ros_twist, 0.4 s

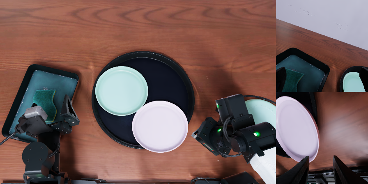R 156 -158 116, 14 32 -94, -53 -77 -35, 34. L 236 277 177, 98 13 -14, 17 -95 28, 98. Camera 24 38 890, 33 -1 -94, 1 -100 2

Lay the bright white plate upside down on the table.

right_twist: {linear: {x: 0.000, y: 0.001, z: -0.002}, angular: {x: 0.00, y: 0.00, z: -0.01}}
right_gripper: {position: 0.033}
left_twist: {linear: {x: 0.000, y: 0.000, z: 0.000}, angular: {x: 0.00, y: 0.00, z: 0.00}}
left_gripper: {position: 0.098}
